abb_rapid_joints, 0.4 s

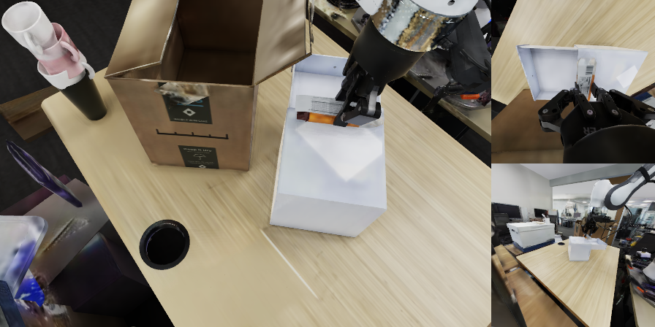R joints -8 -4 15 -140 -10 143 64, 500 40 195, 11 -12 -99, 75 66 0, 34. Camera 819 174 620, -30 -34 -89, -75 66 0
MoveAbsJ [-8.1,-3.5,14.9,-140.1,-10.2,143.1,64.3], vmax, fine, tool0;
g_MoveTo 33.9;

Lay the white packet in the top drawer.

MoveAbsJ [-8.9,-11.9,12.3,-147.4,-6.0,142.5,58.1], vmax, fine, tool0;
